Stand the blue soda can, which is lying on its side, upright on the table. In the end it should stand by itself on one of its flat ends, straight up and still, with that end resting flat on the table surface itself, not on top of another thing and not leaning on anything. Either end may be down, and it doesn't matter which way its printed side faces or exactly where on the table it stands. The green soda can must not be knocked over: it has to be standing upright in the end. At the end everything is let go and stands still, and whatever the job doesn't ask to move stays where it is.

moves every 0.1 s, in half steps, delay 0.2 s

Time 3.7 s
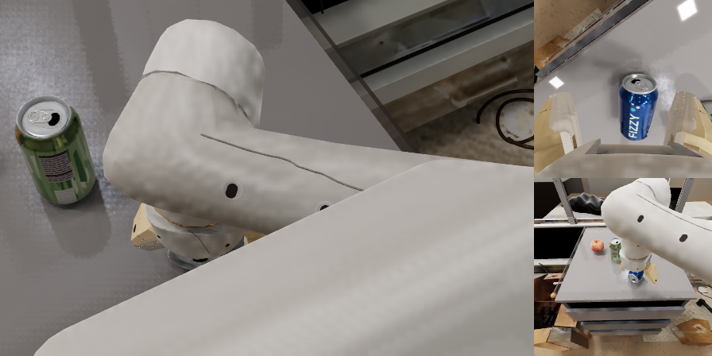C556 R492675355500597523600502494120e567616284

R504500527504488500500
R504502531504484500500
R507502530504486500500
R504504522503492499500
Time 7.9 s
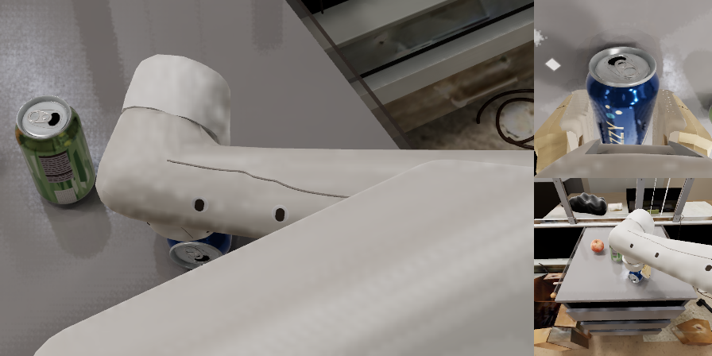C556 R487691372503594535600501491075e561618295

R498462499488508510490
R496458498478514516490
R500464500475518518490
R499472502474518520490
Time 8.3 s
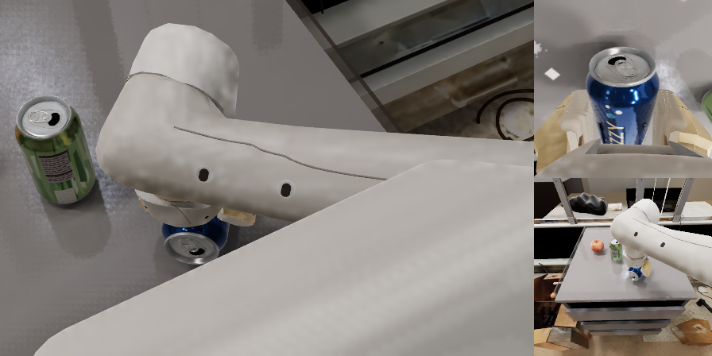C556 R486686371499596528599505487075e561618295

R501486503483510511490
R502496505
hold
hold
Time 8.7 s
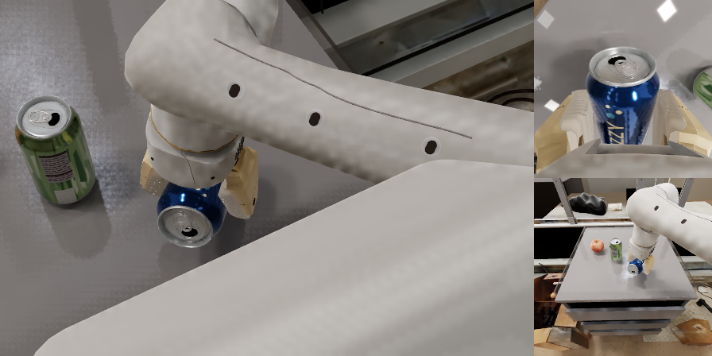C556 R487682371490599514596513476075e561619297

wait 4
R499494497489508508490
R497488496478514516490
R500486500475518518490
R500488500473518518490
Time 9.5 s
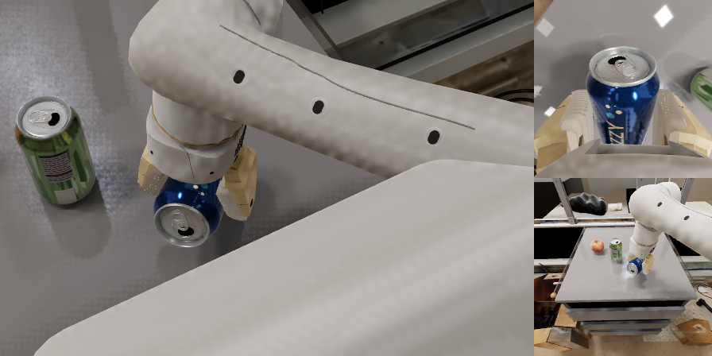C556 R486681370487599509595515473075e561619299

R501490503473518518490
R499492502472518519490
R499492502472518519490
R501492503473518518490
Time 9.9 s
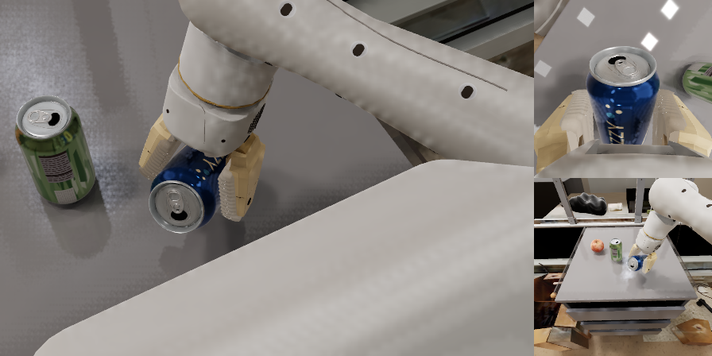C556 R485679369473596491588521458075e561621302

R501494503473518518490
R501496503475518518490
R501498503474518520490
R501498503472518519490
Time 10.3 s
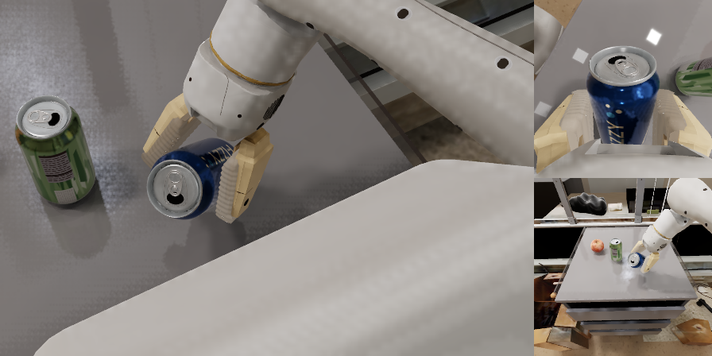C556 R485677368458588477579522443075e563623306

R500500504473518518490e507506508
R498500504473518518490e508506506
R500504504473518518490
R500506504472518519490
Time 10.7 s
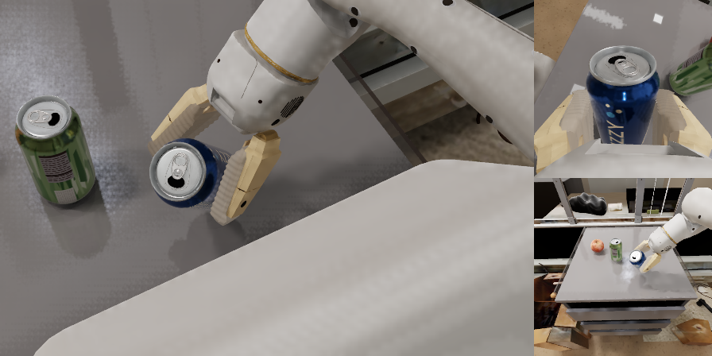C556 R485677368443575466568520429075e565626308

R501510503472518519490
R499510502473518518490
R501512503473518518490
R501512503472518519490
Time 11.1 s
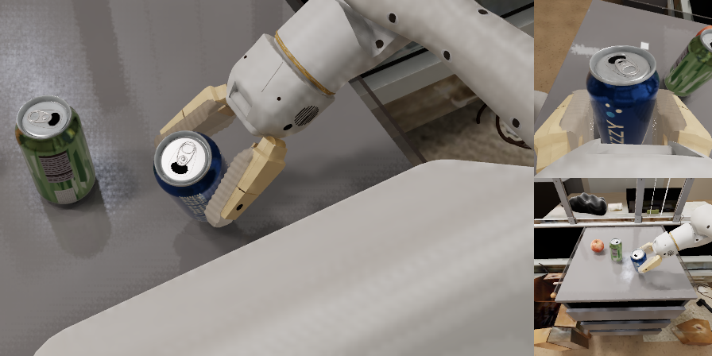C556 R484678368429558461556514418075e569628309

R501516503472518519490
R501518503473516518490
R502518501484510510490
R502516501495504502490
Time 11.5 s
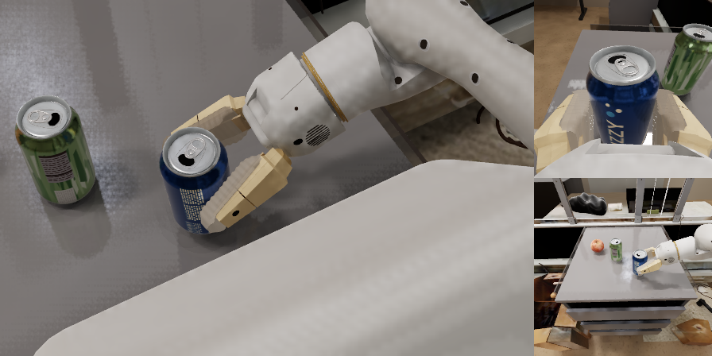C556 R483680367417539461543503410075e573632310

R500510500
R500510500
R500512500
R500510500
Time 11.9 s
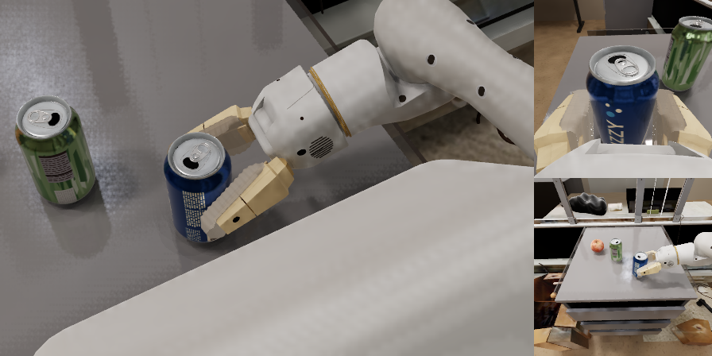C556 R483683367415535462541500409075e575633311

R500506500
hold
hold
hold
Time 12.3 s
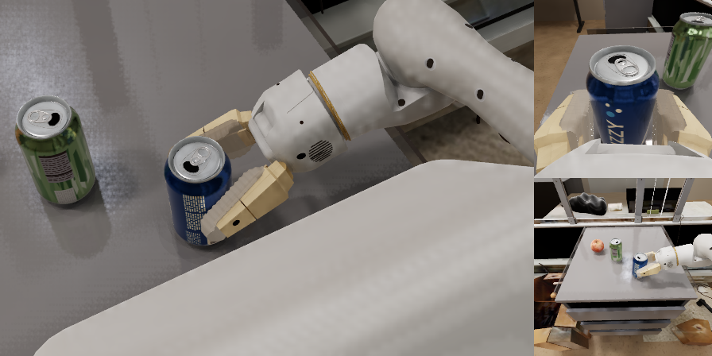C556 R483684367415535462541500409075e575634311

R500502500500500500525
R502500501500500500525
R507496504500500500540
R512494506500500500524
R531482514500500500511
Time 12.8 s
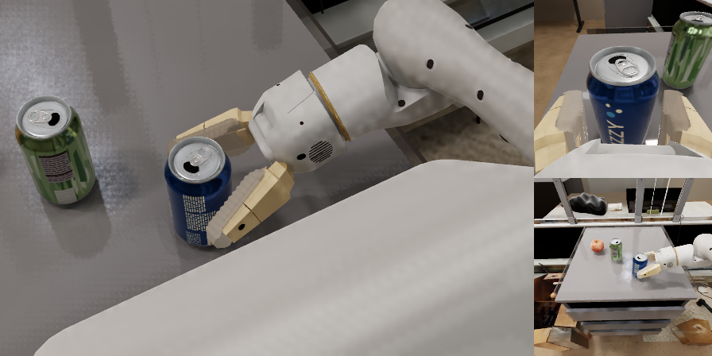C556 R484684367415535462541500409101e575634311

R545472521
R561448529
R569428533
R552408527
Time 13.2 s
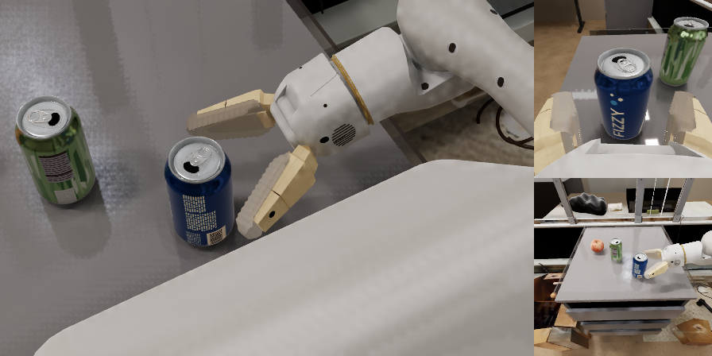C556 R491679370415535461541500409118e576634311

R529398517
R509434505
R501474498
R500494496
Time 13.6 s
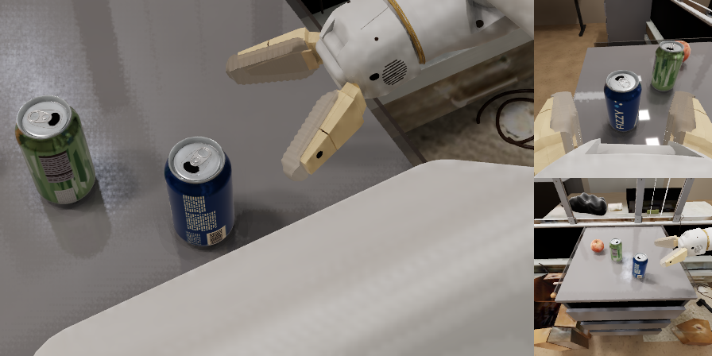C556 R500663375414535462540499409118e576633311

R500494496
R499494497
R501494498
hold
hold
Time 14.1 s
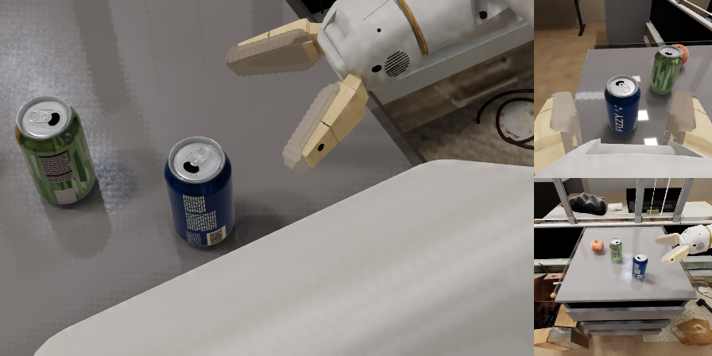C556 R500661375415535462541500409118e575633310

hold
hold
hold
hold
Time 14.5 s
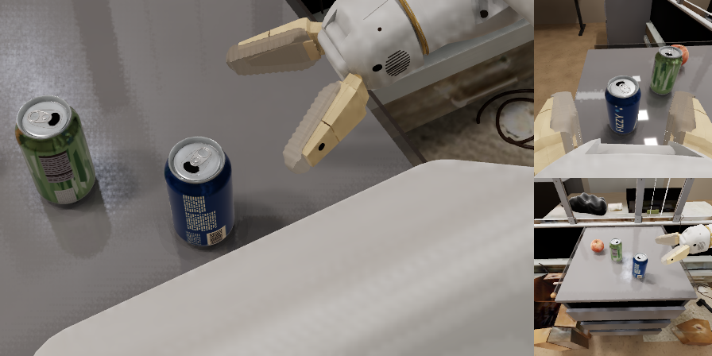C556 R500661375415535462541500409118e575633310

hold
hold
hold
hold
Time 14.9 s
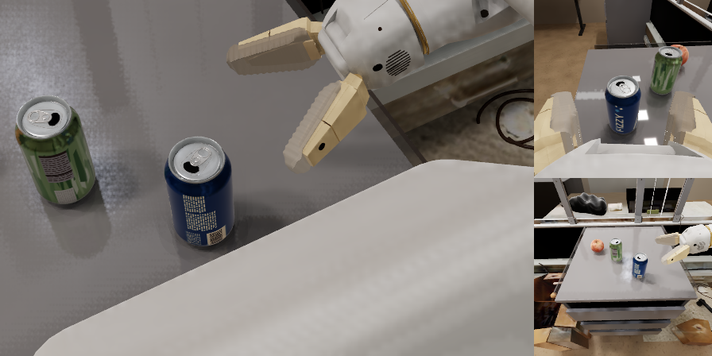C556 R500661375415535462541500409118e575633310

hold
hold
hold
hold
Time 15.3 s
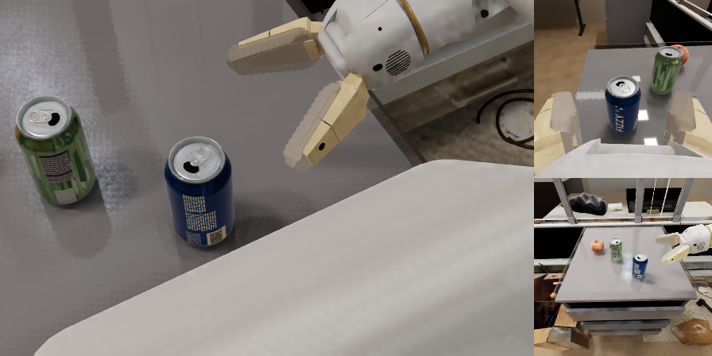C556 R500661375415535462541500409118e575633310

done
